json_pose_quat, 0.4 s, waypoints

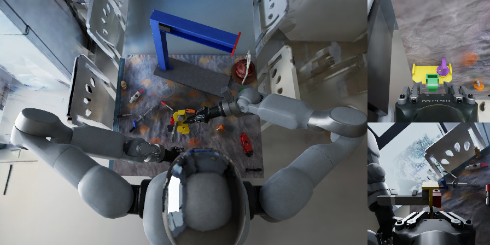R 337 38 177, -18 89 -42, 81 -11 -58, 6. L 181 9 80, 0 -72 -70, 100 0 0, 48. Camera -8 28 1217, 31 1 -95, 2 -100 -1
{"right": {"position": [0.337, 0.038, 0.177], "rotation": [0.509, -0.723, -0.431, -0.180], "gripper": 0.006}, "left": {"position": [0.181, 0.009, 0.080], "rotation": [0.275, 0.650, 0.653, -0.275], "gripper": 0.048}}

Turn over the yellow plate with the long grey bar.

{"right": {"position": [0.327, 0.005, 0.165], "rotation": [0.573, -0.721, -0.371, -0.117], "gripper": 0.000}, "left": {"position": [0.180, 0.010, 0.080], "rotation": [0.274, 0.650, 0.653, -0.276]}}
